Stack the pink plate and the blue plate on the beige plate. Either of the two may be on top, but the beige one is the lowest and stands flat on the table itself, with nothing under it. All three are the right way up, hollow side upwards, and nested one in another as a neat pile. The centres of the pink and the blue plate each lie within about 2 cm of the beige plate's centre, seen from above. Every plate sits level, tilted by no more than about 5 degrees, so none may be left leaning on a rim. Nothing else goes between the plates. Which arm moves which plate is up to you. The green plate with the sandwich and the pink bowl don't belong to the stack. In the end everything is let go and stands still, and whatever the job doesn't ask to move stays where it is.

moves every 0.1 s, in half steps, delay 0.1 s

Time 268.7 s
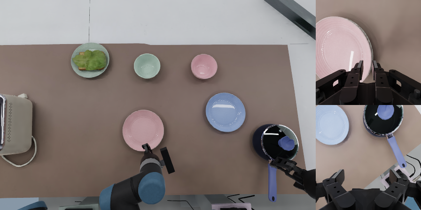C579 R600642223500600502575502434085 L492698235493596527533528410018

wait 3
L488490506
L454468520496494500500
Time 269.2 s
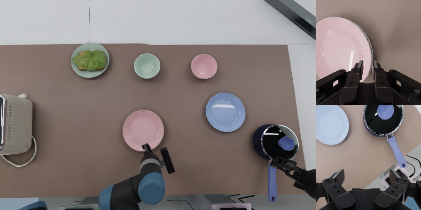C579 R600642223500600502575502434085 L492697235494596527533528410018

L402434538490486500500
L348404546484476500500
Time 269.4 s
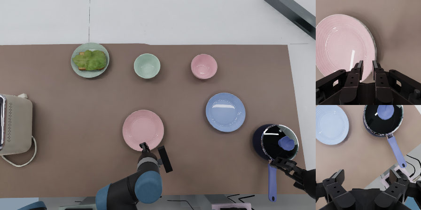C579 R600642223500600502575502434085 L487694237493596526535527410018

L304380543482472498500
L272366523480468494500
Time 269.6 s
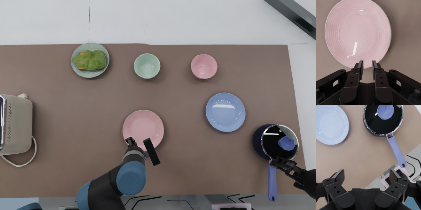C579 R600642223500600502575502434085 L473685241491598520542522412018

L254362493480466492500
L252366459480464490500
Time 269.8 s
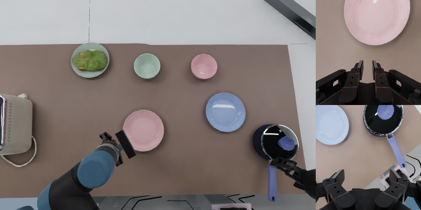C579 R600642223500600502575502434085 L452673243491599513551516415018

L268378429482466488500
L294392407484468486500
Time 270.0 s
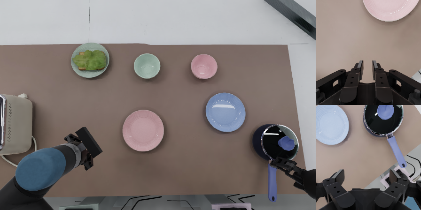C579 R600642223500600502575502434085 L424658237494600505563507423018

L334412399488472488500
L380436410490478490500
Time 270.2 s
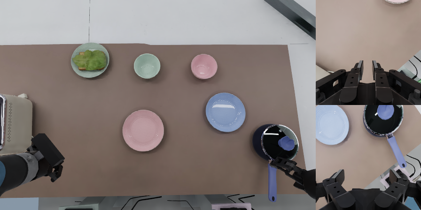C579 R600642223500600502575502434085 L408649228498600500570501429018

L430462440494486494500
L470484472496494496500
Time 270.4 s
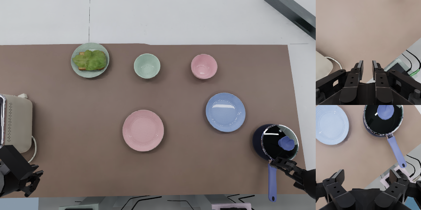C579 R600642223500600502575502434085 L400645221501600498574498433018

L492496492
hold
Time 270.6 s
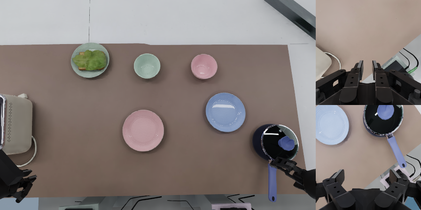C579 R600642223500600502575502434085 L399645220501600497574498433018

hold
hold
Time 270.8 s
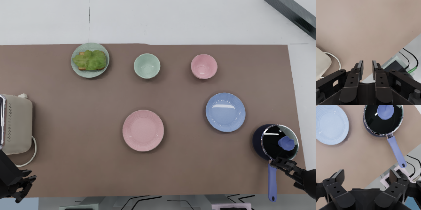C579 R600642223500600502575502434085 L399644220501600497574497433018

R500504504
R500514516502504500500
R500532534506510498500
R498550552508516498500
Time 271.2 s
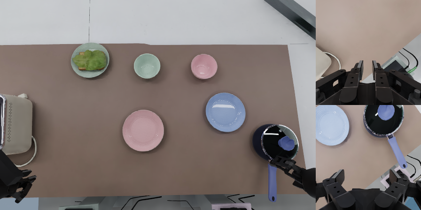C579 R600644226500600504573502432085 L399644220501600497574497433018

R494568564510520498500
R490580574512522498500
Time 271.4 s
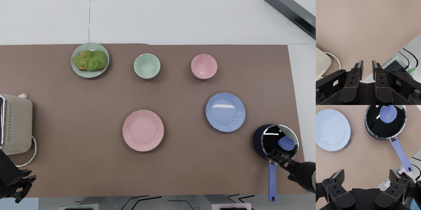C579 R600648229501600506570503429085 L399645220501600497574497433018

R482592576516526498500
R474600576518528500500
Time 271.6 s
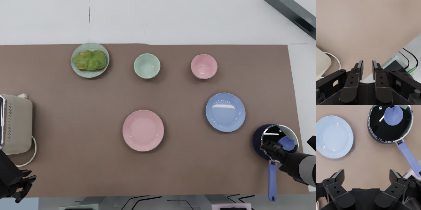C579 R599655236502599510565506424085 L399645220501600497574497433018

R466608570518530502500
R460610564518530504500
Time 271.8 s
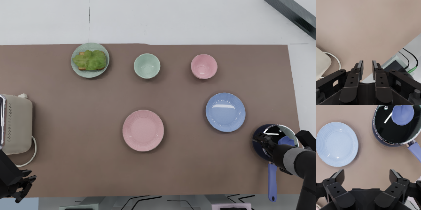C579 R596664243504599515558510419085 L399645220501600497574497433018

R456610554520530506500
R452606544520530508500
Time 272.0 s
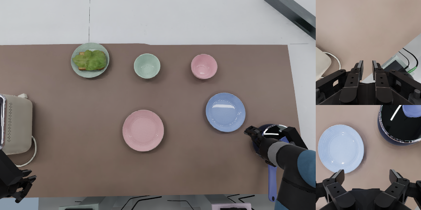C579 R593674248504598521550516415085 L399645220501600497574497433018

R448600532518528508500
R448590520516526510500
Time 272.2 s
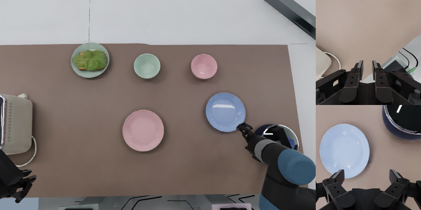C579 R588684252504596527541523412085 L399645220501600497574497433018

R452580510516524510500
R458568502514520510500
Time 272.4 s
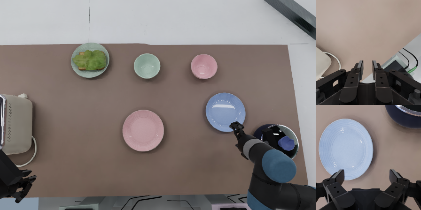C579 R583693254503594533531530410085 L399645220501600497574497433018

R462556498512516508500
R472542496508512506500
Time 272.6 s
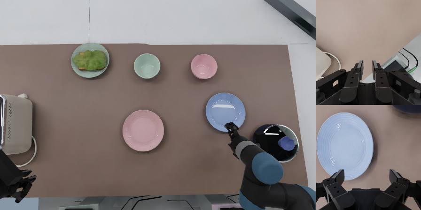C579 R580697254503593535527533410085 L399645220501600497574497433018

R482526498506508504500
R492512500
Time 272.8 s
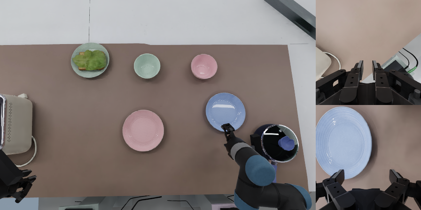C579 R578701254502592538522537410085 L399645220501600497574497433018

R496504500
hold
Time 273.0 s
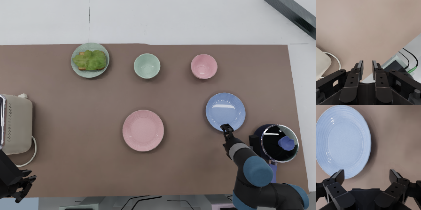C579 R577702254502592539522537410085 L399645220501600497574497433018

hold
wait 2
R502506504508514502460
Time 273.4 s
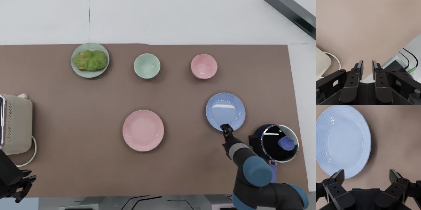C579 R577702254502592539522537410085 L399645220501600497574497433018

R504512510516528506460
R504516512522538508460
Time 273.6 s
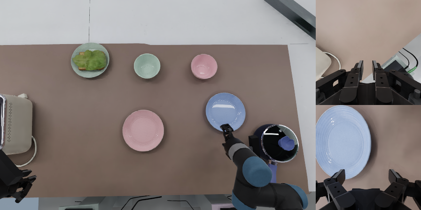C579 R577702254503591541517540410075 L399645220501600497574497433018

R504514512522538508460
R504514512522540506469
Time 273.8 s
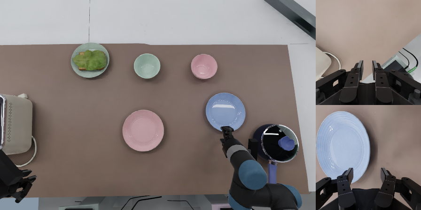C579 R578704256507587548503548412040 L399645220501600497574497433018

R504514512522538506482
R502510508514526504500
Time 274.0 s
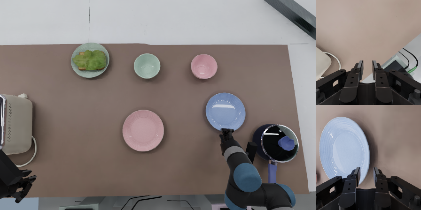C579 R578705256511585552494552415024 L399645220501600497574497433018

R502510506512522504500
R502508508512522504500
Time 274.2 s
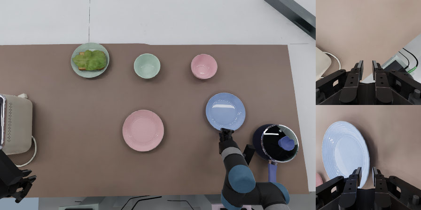C579 R578706257514583555486556418022 L399645220501600497574497433018

R502510508514524504500
R502508508508514502500
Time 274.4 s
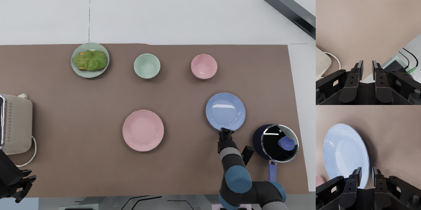C579 R578707258517580557479559422022 L399645220501600497574497433018

R502508506504506502500
R502508506
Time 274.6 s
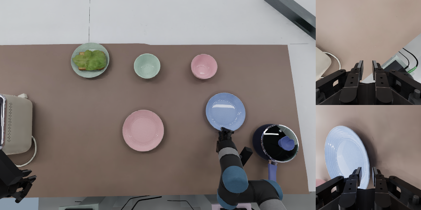C579 R579707258519579558476561424022 L399645220501600497574497433018

R502506506
R502506506
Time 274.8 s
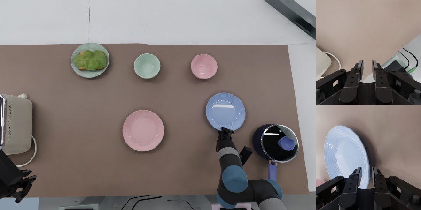C579 R579708259519579558475561425022 L399645220501600497574497433018

R502506506
R502504506
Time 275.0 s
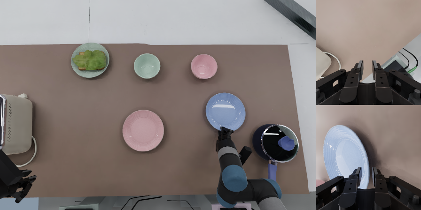C579 R579709259519579558475561425022 L399645220501600497574497433018

R502504506
R504502506
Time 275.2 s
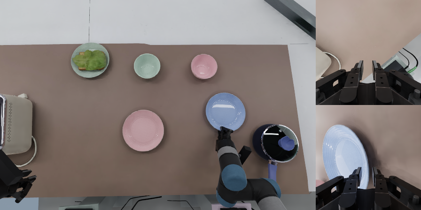C579 R579710259519579558475561425022 L399645220501600497574497433018

R504502506
R504502506
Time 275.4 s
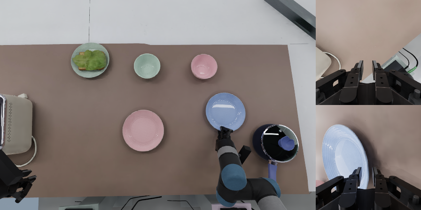C579 R579710260519579558475561425022 L399645220501600497574497433018

R502502506
R502502506
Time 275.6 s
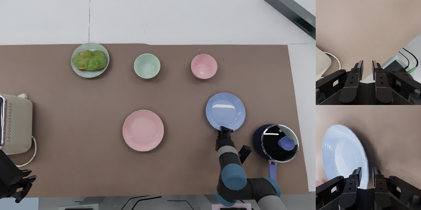C579 R579710260519579558475561425022 L399645220501600497574497433018

R502502506
R502502506
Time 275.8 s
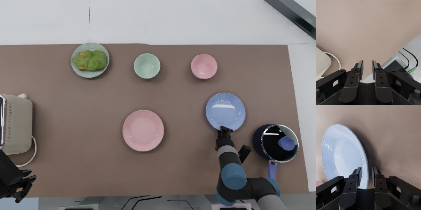C579 R579711260519579558475561425022 L399645220501600497574497433018

R502502508
R504502508
